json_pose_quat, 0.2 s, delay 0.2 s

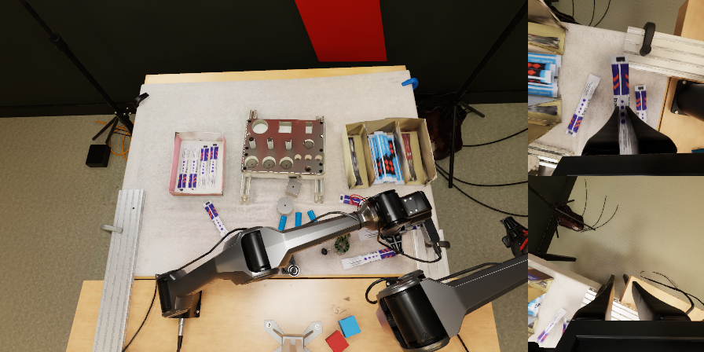R 91 -506 163, 13 -29 -95, -92 -40 0, 28. L 161 -255 81, 5 -25 -97, -98 -20 0, 8. Camera -38 -1 955, 38 8 -92, 0 -100 -8
{"right": {"position": [0.091, -0.506, 0.163], "rotation": [0.088, 0.825, -0.543, 0.134], "gripper": 0.028}, "left": {"position": [0.161, -0.255, 0.081], "rotation": [0.080, 0.770, -0.626, 0.098], "gripper": 0.008}}

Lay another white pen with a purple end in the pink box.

{"right": {"position": [0.090, -0.507, 0.163], "gripper": 0.029}, "left": {"position": [0.192, -0.178, 0.101], "rotation": [0.069, 0.826, -0.549, 0.104], "gripper": 0.000}}
